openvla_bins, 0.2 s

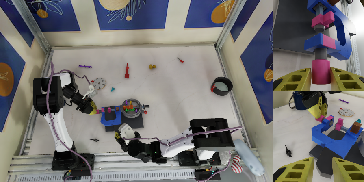R -81 193 888, -67 -40 62, 70 -63 35, 22. L -217 108 992, 77 60 22, 8 25 -96, 22. Camera 977, -1 -51 -86

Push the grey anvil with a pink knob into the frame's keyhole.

128 128 128 128 128 128 58 131 128 128 128 128 128 0
